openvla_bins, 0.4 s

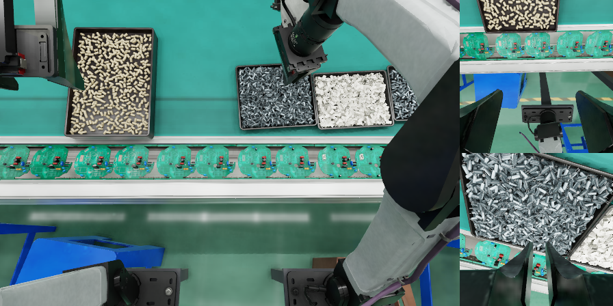R 134 -169 545, -14 6 99, 95 -29 15, 15. L -245 -97 316, 1 -6 100, 100 1 -1, 87. Camera 558, 0 -41 -91

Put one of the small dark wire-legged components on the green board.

126 130 141 130 127 128 46 128 128 128 128 128 128 255
